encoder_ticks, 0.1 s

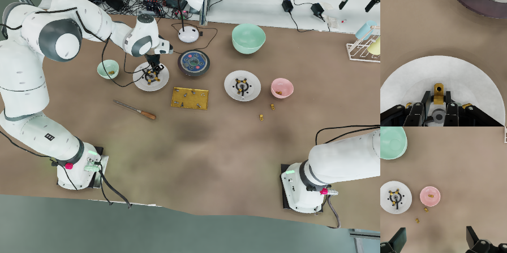R joints 5 -3 -7 -90 0 85 1, 521 -539 510, -2 0 -100, -3 -100 0, 88. L joints -24 29 -6 -117 7 146 8, 526 241 52, 0 1 -100, -66 -75 -1, 26. Camera -230 -12 1044, 40 3 -92, 9 -100 1
2109,2008,1968,1020,2048,3016,2061,88,1780,2381,1980,717,2123,3706,2134,26

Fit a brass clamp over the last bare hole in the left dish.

2109,2008,1968,1020,2048,3016,2061,88,1784,2359,1975,712,2119,3687,2141,25
